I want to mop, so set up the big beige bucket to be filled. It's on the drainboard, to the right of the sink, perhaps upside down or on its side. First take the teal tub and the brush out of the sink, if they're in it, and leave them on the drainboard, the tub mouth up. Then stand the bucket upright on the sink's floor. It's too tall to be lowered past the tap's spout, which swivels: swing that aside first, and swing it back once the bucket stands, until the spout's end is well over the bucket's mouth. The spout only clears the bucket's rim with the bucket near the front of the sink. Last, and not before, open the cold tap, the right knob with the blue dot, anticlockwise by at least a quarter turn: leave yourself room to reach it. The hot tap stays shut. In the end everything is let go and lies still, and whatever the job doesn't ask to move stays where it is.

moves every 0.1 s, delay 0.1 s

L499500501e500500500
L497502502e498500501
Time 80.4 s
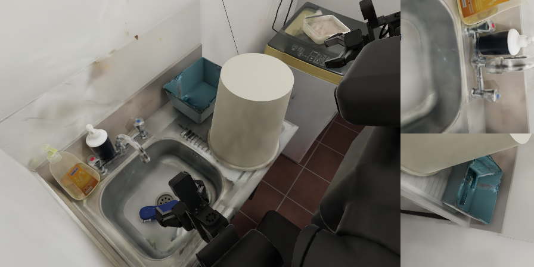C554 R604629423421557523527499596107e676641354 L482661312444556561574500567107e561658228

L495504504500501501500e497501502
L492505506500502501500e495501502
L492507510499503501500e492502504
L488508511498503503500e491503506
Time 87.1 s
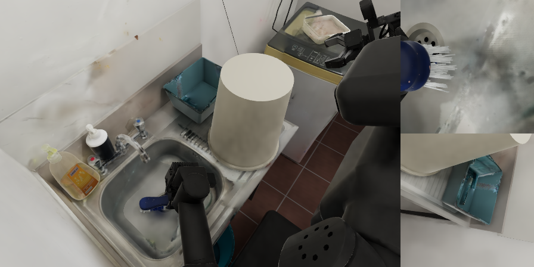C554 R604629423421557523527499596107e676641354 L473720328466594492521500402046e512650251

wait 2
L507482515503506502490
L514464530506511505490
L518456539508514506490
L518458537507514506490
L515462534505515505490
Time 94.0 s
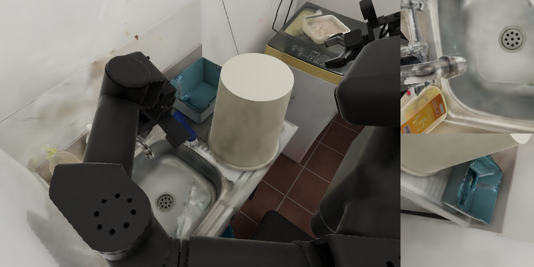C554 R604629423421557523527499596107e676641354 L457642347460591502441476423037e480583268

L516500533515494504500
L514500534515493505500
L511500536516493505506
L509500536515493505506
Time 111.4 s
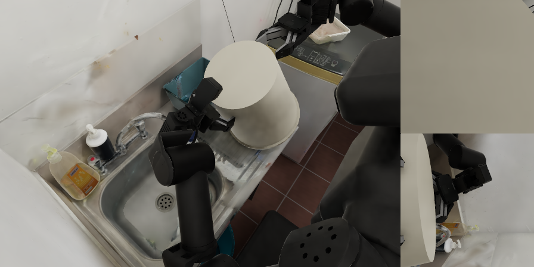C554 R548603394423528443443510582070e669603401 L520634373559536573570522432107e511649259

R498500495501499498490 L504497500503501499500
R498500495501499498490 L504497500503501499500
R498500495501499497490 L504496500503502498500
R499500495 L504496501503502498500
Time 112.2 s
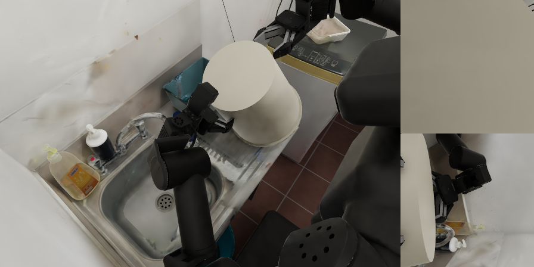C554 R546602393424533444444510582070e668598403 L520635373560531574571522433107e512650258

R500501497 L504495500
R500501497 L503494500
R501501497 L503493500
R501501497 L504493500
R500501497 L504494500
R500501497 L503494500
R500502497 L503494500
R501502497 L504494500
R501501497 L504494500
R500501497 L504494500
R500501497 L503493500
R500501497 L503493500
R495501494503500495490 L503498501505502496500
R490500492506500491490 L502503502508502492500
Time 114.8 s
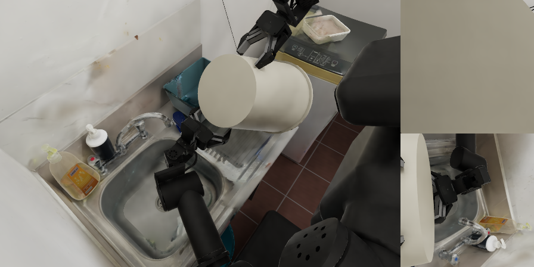C554 R535606386439566457446506584070e651557406 L520649376565494576575516436107e522655257

R495507496502501496490 L501501502505500496500
R495507496502500496490 L501501502505501496500e497498503
R496506497502500496490 L501500502504500497500e494497502
R496506497502500497490 L500500502503500498500
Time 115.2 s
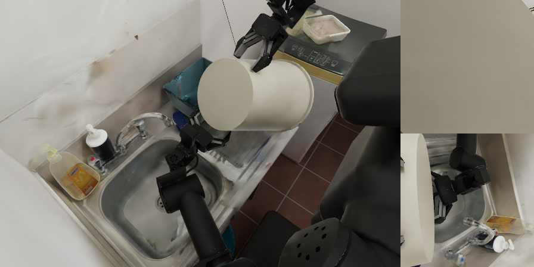C554 R533608385442570459447505585070e647552406 L520652376565488575576515437107e522656259

R496506497502500497490 L500498501504500498500
R497505497502500497490 L500498501504500498500
R498504498 L500496501504500498500e493497502
R498504499 L499496501503500499500e491496501
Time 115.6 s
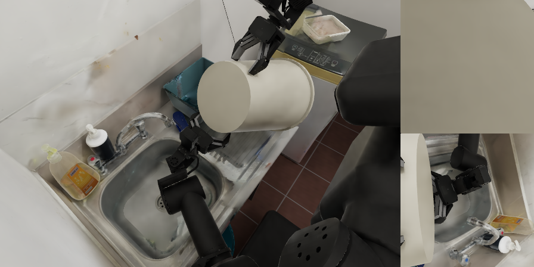C554 R532610384444573461447505585070e644549405 L520654376564484575577514437107e522655260

R498505499500500498490 L499497501503501500500
R498504498 L499496501503500499500
R498504498501500499490 L500496501503500499500
R498504498 L500496501503500499500
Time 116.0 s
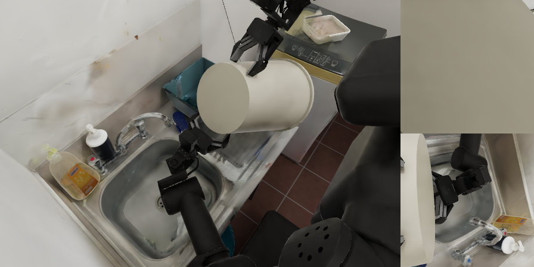C554 R531611384445575462447505585070e642548405 L520656377564482574576514437107e520655261

R498503498501500499490 L500496501503500499500e493496502
R498503498 L500495501503500499500e491496501
R499503499 L499495501
R499503499500500498490 L499495501
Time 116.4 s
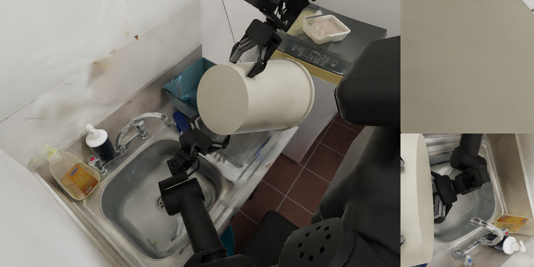C554 R530611383446575463448504585068e641547405 L520657377564481574577513437107e519654261

R499504498500500498486 L500494500503500500500
R499505499501500498486 L501494500504500499500
R500505500501500498486 L501494500504501499500
R500506502501501498486 L502494500504501499500e494496503
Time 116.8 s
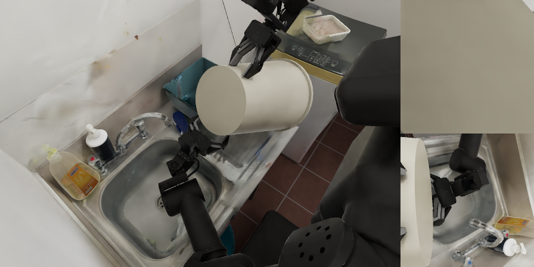C554 R530611382447576463447505585053e639546404 L519658377563480575577512438107e519654262

R499506502501501499486 L502493501504501500500e492496502
R499507503502501499486 L502494500503501501500
R499507503502501498486 L502492500503501501500
R500507503501501498486 L503490500504501501500
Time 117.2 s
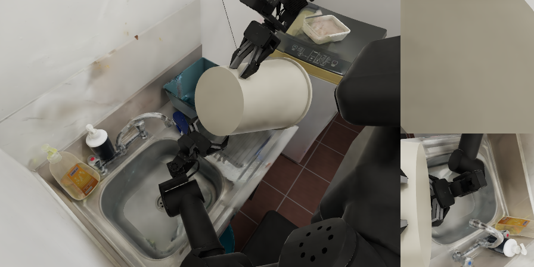C554 R529612381447577463447504585035e638545404 L519660377563479575578511438107e518653263

R501507504501501499486 L504489500504501501500
R501507505501501499486 L504488500504501501500
R501507505501501498486 L504487500504502501500
R502508504501501498486 L505487499505502501500
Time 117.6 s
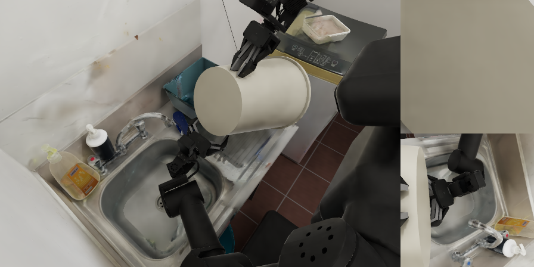C554 R529611381447576463447504585021e638545404 L518661377562479575578511438107e518653263

R502508504501501498489 L505486499505502501500
R502508504501501498491 L504485500505501501500
R502508504501501498493 L504485501505501501500
R503509503501501498494 L505485501505502501500
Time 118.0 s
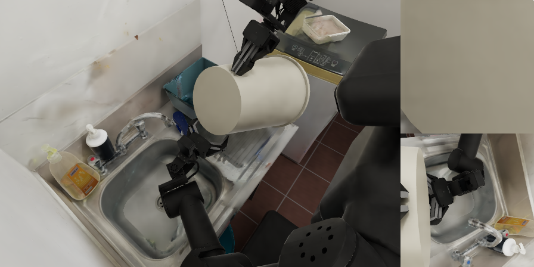C554 R529611381447576463447504585007e638545404 L519661377562480575578510438107e518653263

R504509503500501498495 L504484500505502501500
R505509503 L504485501505501501500
R504507503 L504486501505501501500
R504507502 L503486501505501501500
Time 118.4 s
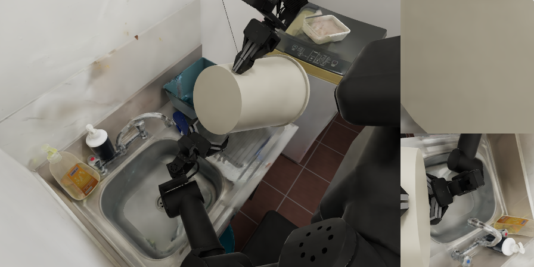C554 R529610382447576463447504585003e639545404 L519661377563479575578511438107e518653263

R503508502 L503486500504501501500
R503508502 L503486500504501501500
R503507502 L503486500505501501500
R503507502 L503486500505501501500
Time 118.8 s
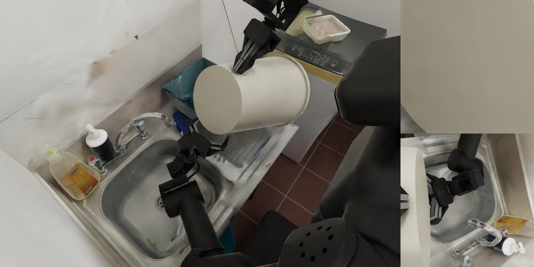C554 R529610382447576463447504585003e639545404 L519661377563479575578511438107e518653263

R503508502 L503486500505501501500
R503505502 L502489501503501500500
R503502501 L501492500
R502499500500500500498 L501495500501500500500
R501497500 L499498500
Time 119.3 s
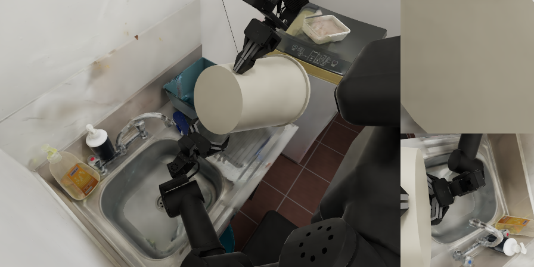C554 R530610382447577463447504585003e639545404 L519661377563479575577511438107e518653263

R502496500 L499498499
R502495501 Le494497499
R503490501498499500514 L498499500e492496498
R504485501497498500513 L498500499
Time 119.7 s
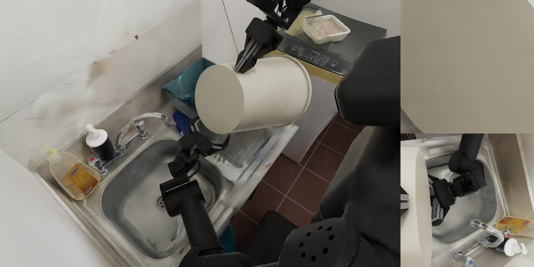C554 R531609382448577462447505584004e640545404 L520660377563478574577511438107e517653263

R503483504497498500510 L497500499
R504484504497498500500 L497499499
R503489503498499500500
R503489503497498500520
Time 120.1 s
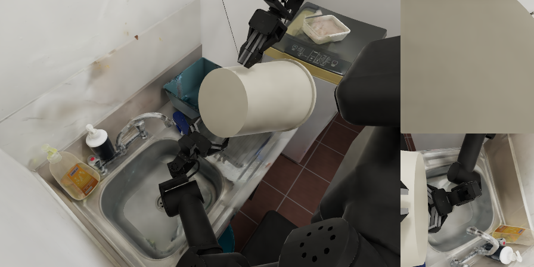C554 R533604382450575457444510582014e641545403 L519660377563479574577512438107e516652263

R504488502495497499520
R503487503495498499513
R503488503496498499500
R503489503496497499500 Le494497498
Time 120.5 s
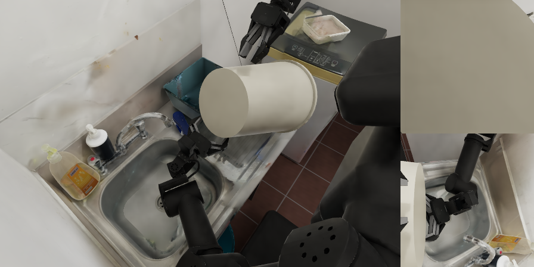C554 R535600382454573450441516579034e642545403 L519660377563478574577512438107e516652263

R502490503496498500500 Le493496498
R501493503497499500500
R502494502498499500520
R502494502498498499520
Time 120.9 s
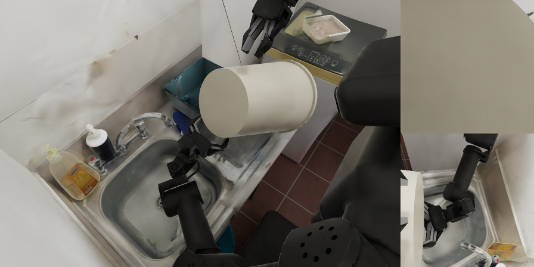C554 R536596383456571445438521576037e642545403 L519660377563478574577512438107e515651263

R502493501497498499514
R500494502
R501495502498499500500
R501495501
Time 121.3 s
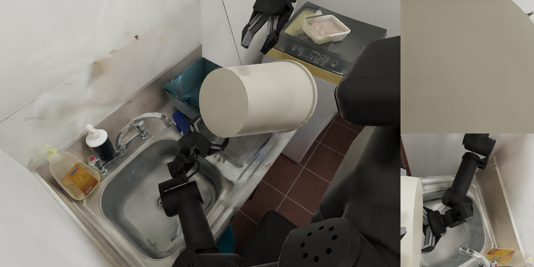C554 R537594383458569441436524573054e642545403 L519660377563478574577512438107e515651263

R500496502498499500500
R501496501
R500497502499500499500
R501497501499499499500
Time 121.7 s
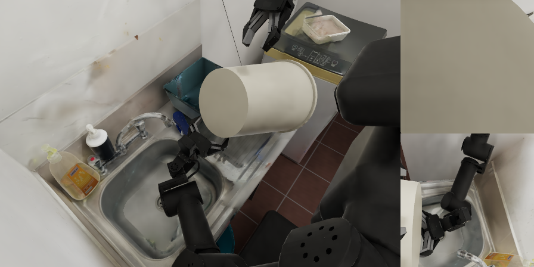C554 R538592383459568439435526572054e642545403 L519660377563478574577512438107e514651263

R500497501 Le495497498
R500498501499500500500 Le494497498
R500497501
R500497501498499500500
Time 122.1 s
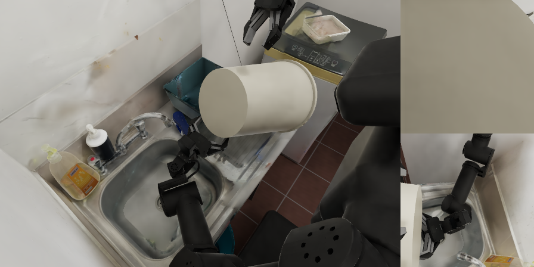C554 R538592383460567438435527571054e641545403 L519660377563478574577512438107e513650263

R500497501
R500498502
R501497501499500500500
R501497501
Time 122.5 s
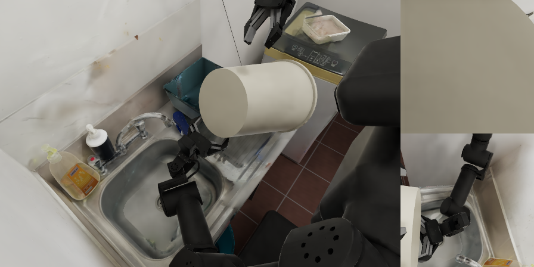C554 R539591383461566436434529569054e641545403 L519660377563478574577512438107e513650263

R500496502499500500500
R500496501499499500500
R500498501
hold
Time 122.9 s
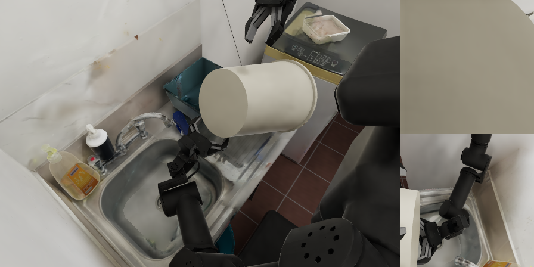C554 R539589383462565435434530568054e641545403 L519660377563478574577512438107e513650263

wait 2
R500501504497502499500e500504502
R505503514489505498500e505516509
R512509527479510497500e512533516
R521518540469516495500e520549519
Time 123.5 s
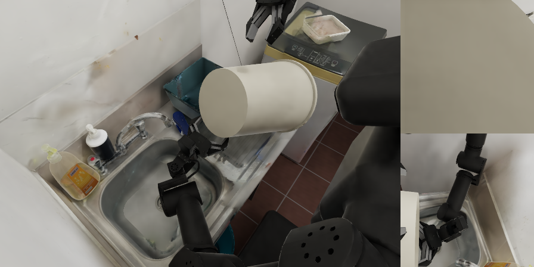C554 R541590387460559430437538568054e643550405 L519660377563478574577512438107e513650263

R531526550462520494500e528560516
R542535557457523494500e535567509
R555543560453525494500e541569498
R567550557453527494500e545565486
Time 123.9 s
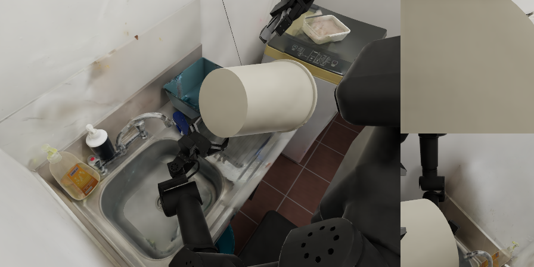C554 R555600407442520421459577550054e655573410 L519660377563478574577512438107e513650263

R575552551456528495500e547557475
R579549542460527496500e544545469
R574542531467524498500e538532467
R561532520476519499500e529521472
